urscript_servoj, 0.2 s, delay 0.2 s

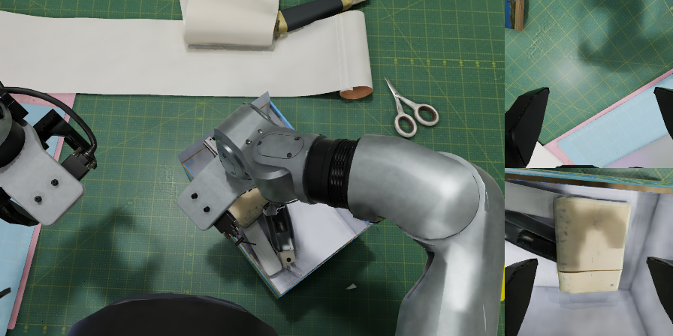R joints -113 -32 101 2 25 25 61, 274 -13 75, 0 1 -100, 73 68 1, 80. L joints -108 87 -95 2 -27 -20 -89, 237 197 152, -18 -19 -97, -76 65 1, 81. Camera 110 -22 695, 28 1 -96, 3 -100 0
servoj([-1.9733, -0.5511, 1.7715, 0.0407, 0.4362, 0.4438, 1.0628]) # right
rq_move(5) # right
servoj([-1.8785, 1.5184, -1.6606, 0.0350, -0.4657, -0.3452, -1.5467]) # left
rq_move(2) # left

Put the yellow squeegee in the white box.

servoj([-2.1234, -0.7179, 1.7124, -0.1196, 0.5253, 0.4986, 1.1700]) # right
rq_move(0) # right
rq_move(0) # left
